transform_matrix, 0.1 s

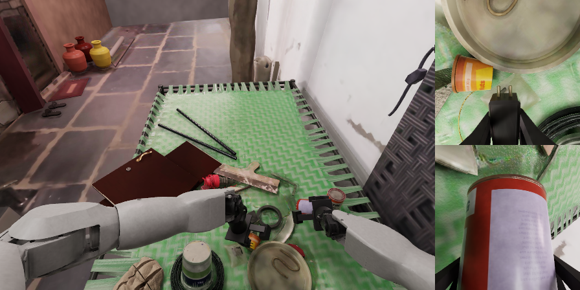R 603 -321 136, 67 -16 -72, 74 12 66, 74. L 490 -32 115, -13 -28 -95, -93 37 1, 24. Base. Camera 155 62 886, 74 0 -68, 0 -100 0
right matrix: 0.021 0.740 0.673 0.603 0.980 0.117 -0.159 -0.321 -0.196 0.663 -0.723 0.136; gripper: 0.074
left matrix: -0.348 -0.929 -0.125 0.490 -0.887 0.369 -0.278 -0.032 0.304 0.014 -0.952 0.115; gripper: 0.024
base: 0.000 0.000 0.000

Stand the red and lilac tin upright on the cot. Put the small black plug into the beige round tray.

right matrix: -0.189 0.770 0.609 0.576 0.869 0.420 -0.261 -0.353 -0.457 0.480 -0.749 0.130; gripper: 0.033
left matrix: -0.468 -0.874 -0.127 0.476 -0.836 0.485 -0.256 -0.052 0.286 -0.014 -0.958 0.119; gripper: 0.000
